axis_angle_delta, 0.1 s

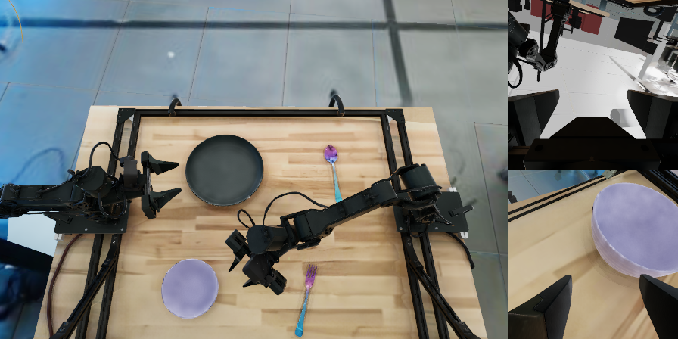R -190 61 113, -44 65 -62, 67 70 24, 49. L 40 226 217, 23 -97 5, 94 21 -26, 80. Camera -295 26 1030, 40 0 -91, 0 -100 0

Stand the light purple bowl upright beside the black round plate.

right position: -1.2 1.6 -0.3; rotation: -0.59 -0.42 0.69 3.3; gripper: 4.9
